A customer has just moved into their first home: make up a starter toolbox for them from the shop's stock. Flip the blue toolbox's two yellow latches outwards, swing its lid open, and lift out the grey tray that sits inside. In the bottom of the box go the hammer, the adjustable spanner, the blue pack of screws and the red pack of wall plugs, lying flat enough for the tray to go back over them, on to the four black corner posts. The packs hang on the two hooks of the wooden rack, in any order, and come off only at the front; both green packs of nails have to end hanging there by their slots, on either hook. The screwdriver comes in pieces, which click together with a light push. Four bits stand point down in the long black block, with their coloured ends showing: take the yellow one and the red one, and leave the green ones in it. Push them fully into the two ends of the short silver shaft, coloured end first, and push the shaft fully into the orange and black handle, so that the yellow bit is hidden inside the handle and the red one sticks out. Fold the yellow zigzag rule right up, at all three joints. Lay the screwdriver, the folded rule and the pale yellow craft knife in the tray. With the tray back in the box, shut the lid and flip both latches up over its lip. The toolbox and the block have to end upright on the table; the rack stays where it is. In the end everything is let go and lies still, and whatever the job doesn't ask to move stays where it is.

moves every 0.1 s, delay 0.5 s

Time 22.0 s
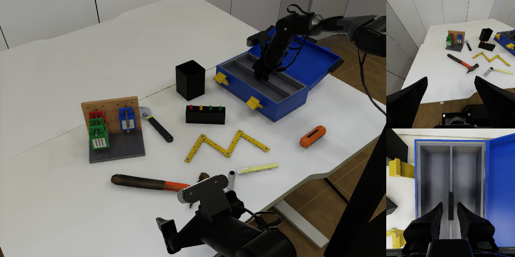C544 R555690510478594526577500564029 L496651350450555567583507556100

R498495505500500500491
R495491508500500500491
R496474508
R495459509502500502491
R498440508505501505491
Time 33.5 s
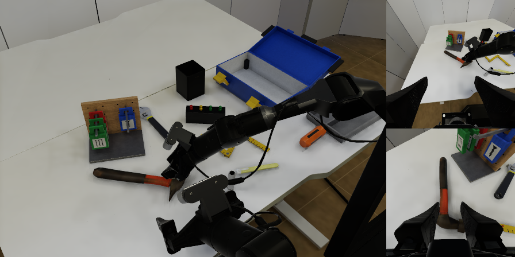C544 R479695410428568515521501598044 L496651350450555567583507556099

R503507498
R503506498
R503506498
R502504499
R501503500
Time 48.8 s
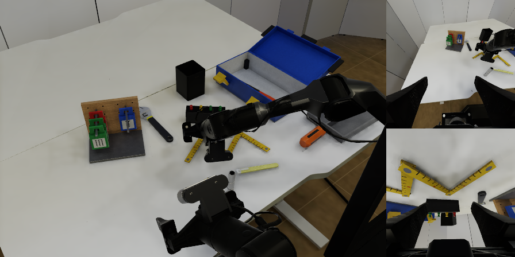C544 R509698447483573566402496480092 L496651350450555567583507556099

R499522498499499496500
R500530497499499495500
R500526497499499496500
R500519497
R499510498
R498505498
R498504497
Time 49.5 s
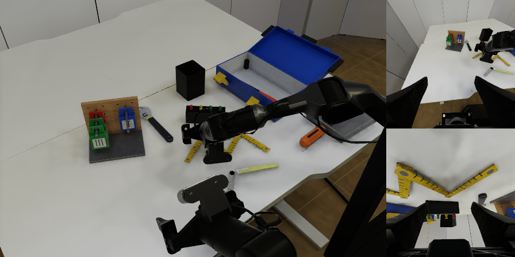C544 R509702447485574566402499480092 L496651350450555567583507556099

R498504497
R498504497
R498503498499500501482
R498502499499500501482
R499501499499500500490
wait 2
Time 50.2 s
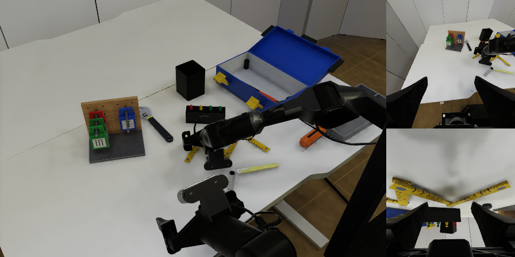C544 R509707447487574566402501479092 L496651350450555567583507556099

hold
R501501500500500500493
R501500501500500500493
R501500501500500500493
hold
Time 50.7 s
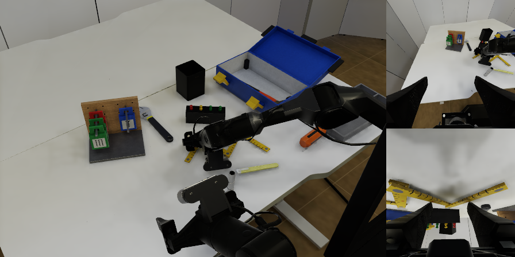C544 R509707446487574565402501479074 L496651350450555567583507556099

R501500501500500500493
R501501501500500500495
R501501501500500500493
R501500501500500499495
R501501501500500499493
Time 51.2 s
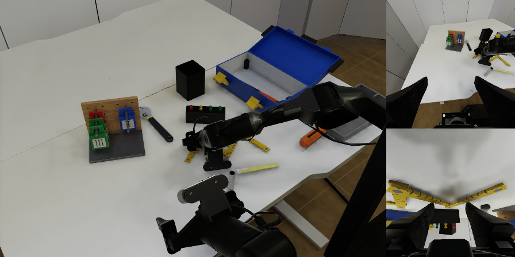C544 R509707446486575565402500479065 L496651350450555567583507556099

R500500502500500500495
R500501502500495500491
R501501502500490500493
R502501503501480500484
R502501503501472500487
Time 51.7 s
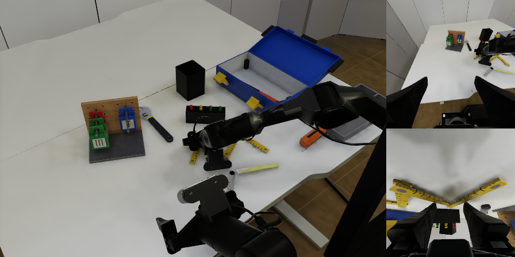C544 R509707446487575565402501479055 L496651350450555567583507556099

R501501504501465500475
R500501504501462500481
R500501504501469500484
R501500503501476500492
R501500502501486500494
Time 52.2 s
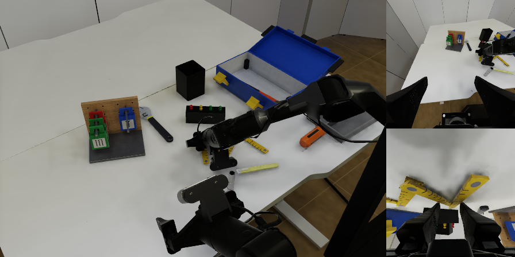C544 R511707447476575562407501463034 L496651350450555567583507556099

R501500502501493500494
R500500502501498500494
R500500502
R501500503
R501500503
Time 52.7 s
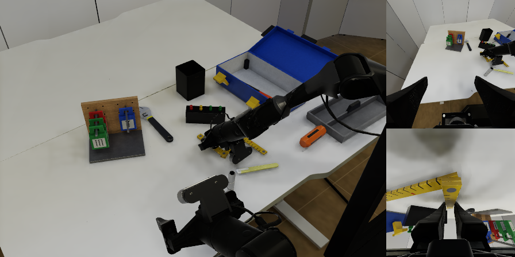C544 R511707448453575547429500430016 L496651350450555567583507556099

R501501502501500499519
R500501503501500499519
R501493502501500500513
R501486502
R507474505500507501515
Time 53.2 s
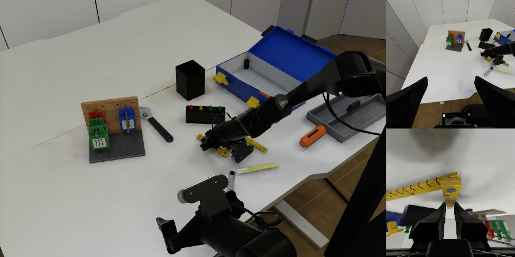C544 R511707448452575546430500428016 L496651350450555567583507556099

R513462509500513503515
R521460512499520504529
R526465512499523504522
R533477509499526503529
R538486506498527502519
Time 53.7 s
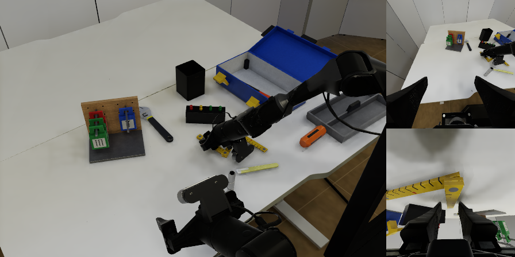C544 R512706448453575546431501428041 L496651350450555567583507556099

R544498502498528500512
R548506500498528499500
R540509498498522498500
R530509497499516498500
R516503497499509500500
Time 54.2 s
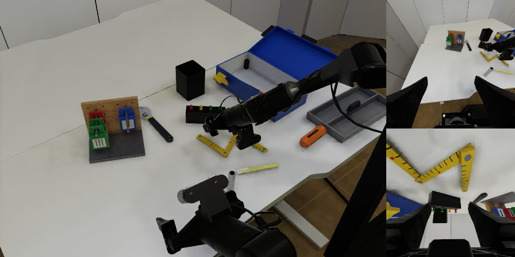C544 R522695453466573559412499452088 L496651350450555567583507556099

R507500497500505501500
R503498497500503501500
R501496497
R501496497
R501497497
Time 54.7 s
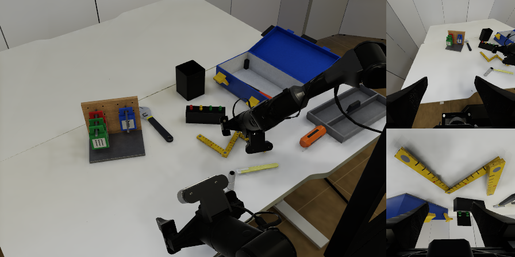C544 R537698454486575565403502477090 L496651350450555567583507556099

R500497497
R500497498
R499497499
R499498500
R499498500
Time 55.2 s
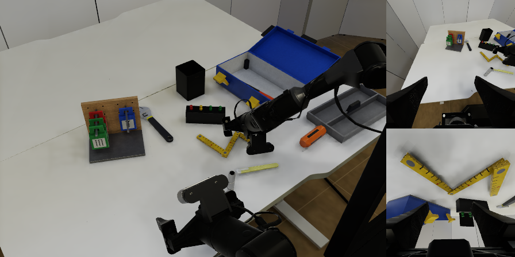C544 R537698453487574565402502478090 L496651350450555567583507556099

hold
hold
hold
hold
R497507498
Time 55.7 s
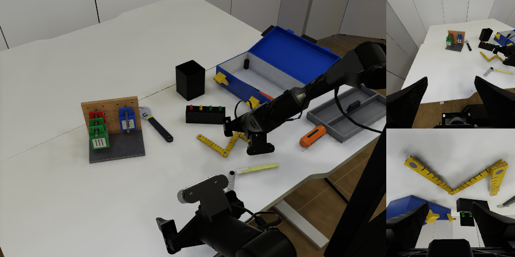C544 R538698453487574565402501479090 L496651350450555567583507556099

R495513496
R495523494499499501500
R495532494
R496529496
R498524498
R499516499
R501512500
R501509500
R501508499
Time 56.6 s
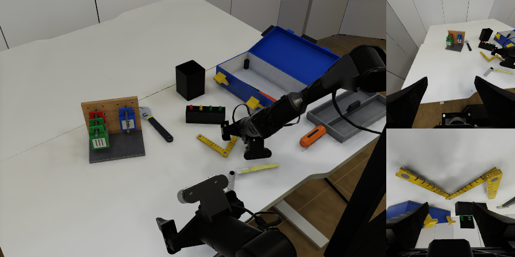C544 R536703451486575565402499481090 L496651350450555567583507556099

R501509499500498498500
R501509499500498498484
R501507500500498498484
R501505500500499499491
R501502500
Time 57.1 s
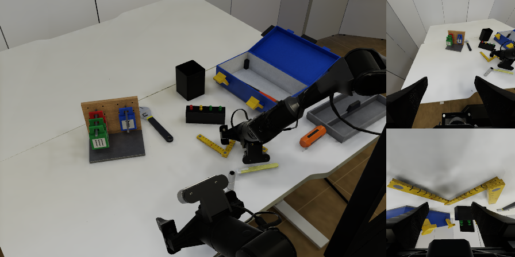C544 R536705451486575565402498481090 L496651350450555567583507556099

hold
hold
R500500500500500500491
R500500501500500500491
R500500501500500500488
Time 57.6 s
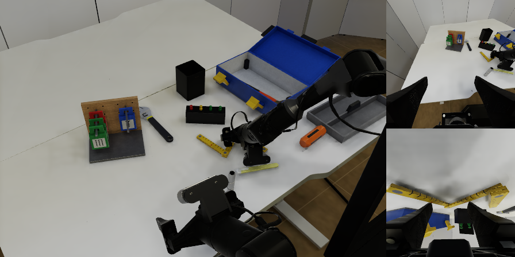C544 R536707451486575565402500479075 L496651350450555567583507556099

R500500501500500500492
R500500500499500500489
R500500500499501500492
R499501499493504500492
R498501498486507501495
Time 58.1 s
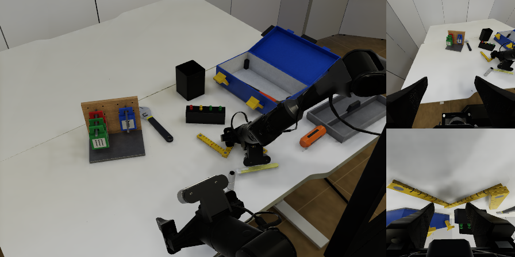C544 R536707451486575565402500479063 L496651350450555567583507556099

R497502498476512502493
R496502496469516504495
R495501495463519505493
R493501492461520506495
R492501489460520505492
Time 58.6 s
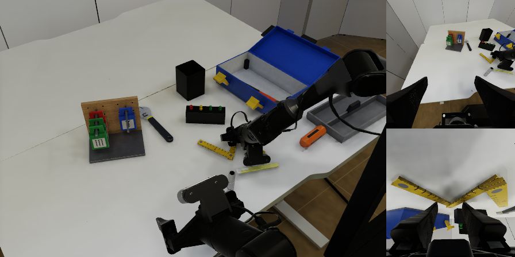C544 R536707451488577562402500481049 L496651350450555567583507556099

R493501490460519504495
R496501492461518503493
R497499492462518503495
R497498493470514502495
R498498494478510502500
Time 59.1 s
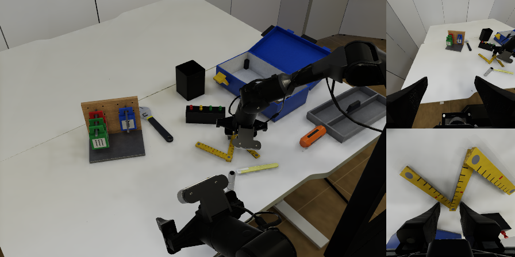C544 R533707449493597523401491510038 L496651350450555567583507556099

R498498495487505501500
R498498496493502501500
R499498497496500500500
R499498498
R500498499498500500480
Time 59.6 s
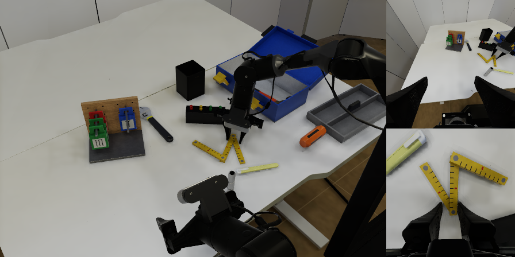C544 R531707447490598482407497537030 L496651350450555567583507556099

R500498499498500500480
R500498500499500500488
R500498500499500500494
R501497499499507500494
R502497497499515501494
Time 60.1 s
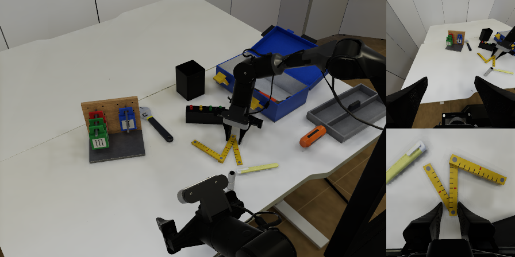C544 R531707446490597477408499538021 L496651350450555567583507556099

R504497494499533501490
R506498491500548501490
R505498489500557502490
R504498487500560502504
R502498489500548502500
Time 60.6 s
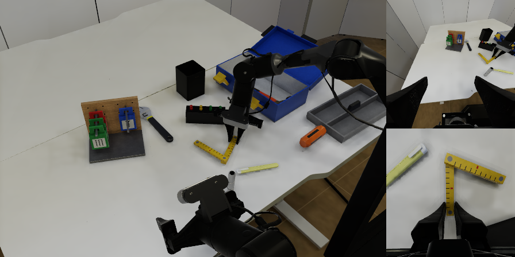C544 R531707445490596476408500540016 L496651350450555567583507556099

R501497493501536502490
R500497497502519502490
R500497499502509502490
R500497500502502501504
R500497500
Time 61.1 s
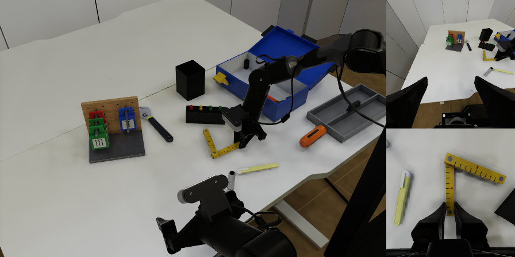C544 R533707441477596487460503592015 L496651350450555567583507556099

R500497500502499501490
R500497500
R499498500502500501520
R498498500502500501520
R498491501501500502515
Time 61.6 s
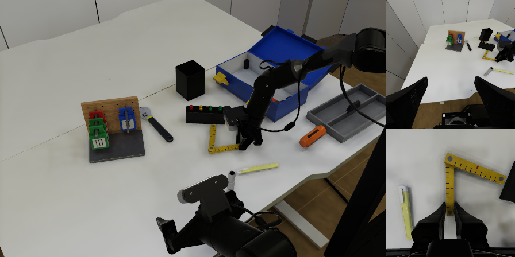C544 R533707441475596492476502597015 L496651350450555567583507556099

R498485501
R495482500498494504515
R493481499495489507515
R488484499493482511528
R484486500491480514521
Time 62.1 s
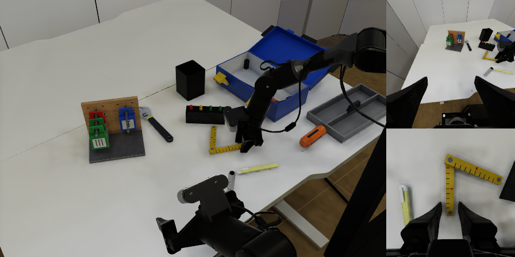C544 R533706440475597493475500597034 L496651350450555567583507556099

R481487500490477516529
R481490499489476516519
R481493498488474517512
R480494497487472518500
R483495497489477515500
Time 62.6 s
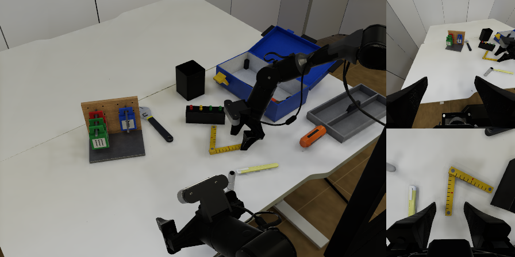C544 R530700440466593485461501592069 L496651350450555567583507556099

R487495497490482512500
R494497497493490507500
R497499497495495504500
R499500498497498502500
R499501499497499501500
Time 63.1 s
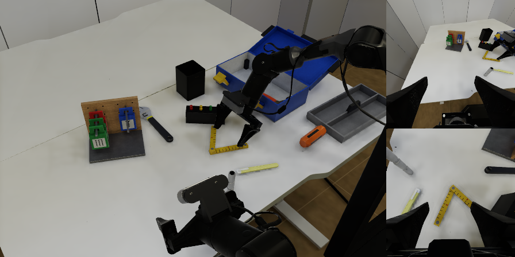C544 R523696441455580459432499573090 L496651350450555567583507556099

R500501499497499500500
R500501499497499500500
hold
hold
hold
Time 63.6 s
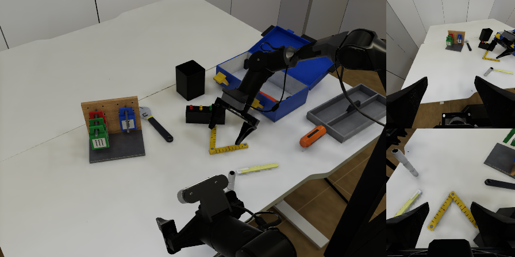C544 R521695440454575453427497568090 L496651350450555567583507556099

hold
hold
hold
R494503499500498500500
R489507497500496500500
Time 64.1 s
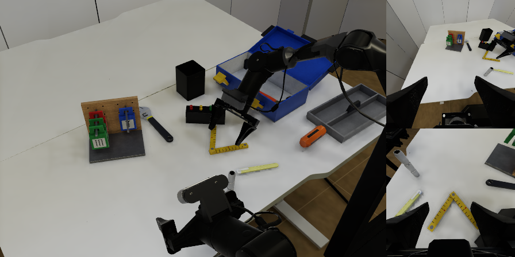C544 R521695440454574451426499567090 L496651350450555567583507556099

R488517495500496500500
R489526493500496499500
R493527494500496499500
R495523495
R497513497
R497506498
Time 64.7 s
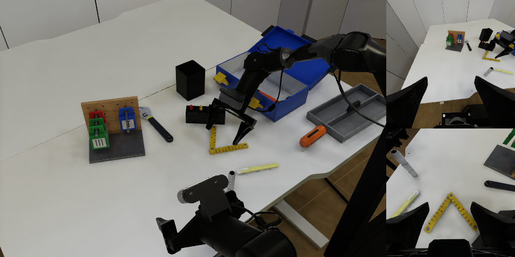C544 R519697441454573450425499566090 L496651350450555567583507556099

R497502499501500501496
R497501499
R497501499
R497500499
R497500499
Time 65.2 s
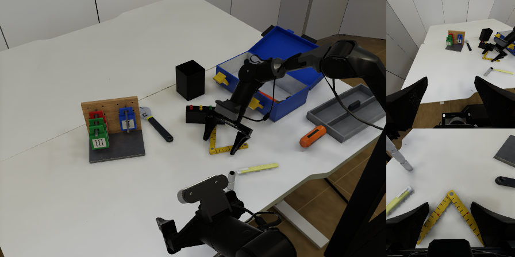C544 R518705439458573447422501563090 L496651350450555567583507556099

R498500499
R499500499501501500484
R499500500500501500484
R500500500500500500481
R501500500500500499488
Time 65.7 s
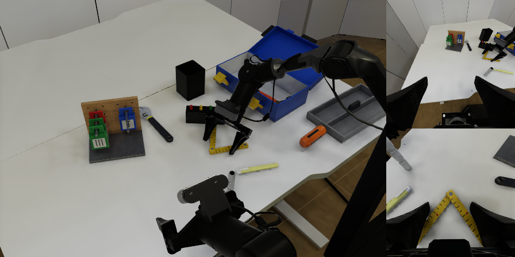C544 R518705439457573447422500563086 L496651350450555567583507556099

R501501500500500499483
R501501500500500499488
R500501499500500500483
R500501499501500500488
R501501501502500498490
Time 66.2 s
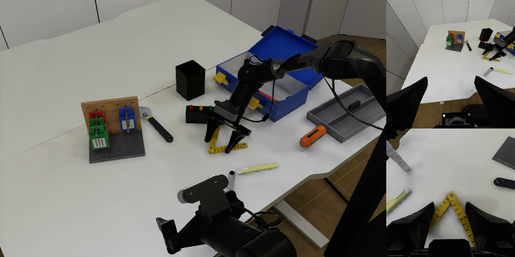C544 R517705439457573448423499563061 L496651350450555567583507556099

R502502502504500497495
R505502506511500492505
R507502510518500487507
R510503513524500482507
R512502516527501479500
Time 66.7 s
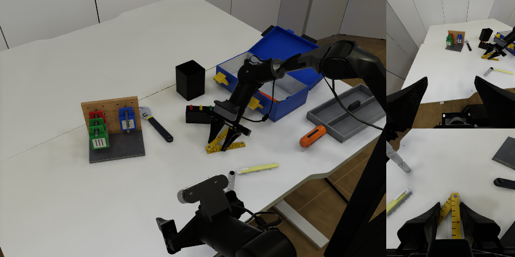C544 R517705439457573448423500564037 L496651350450555567583507556099

R510501515523501483500
R509499513517501486500
R508499509510501492500
R506499506505501495500
R504501503501501497500
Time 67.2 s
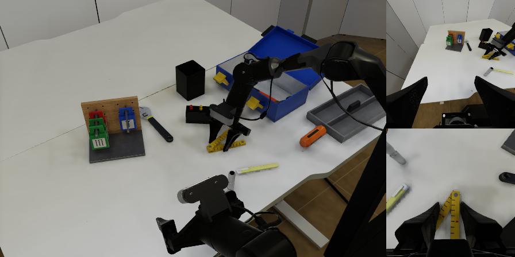C544 R519707440471589465422500563044 L496651350450555567583507556099

R503500501
R503500501500500499460
R503501501500500499460
R502501501500500499470
R502500501500500499485
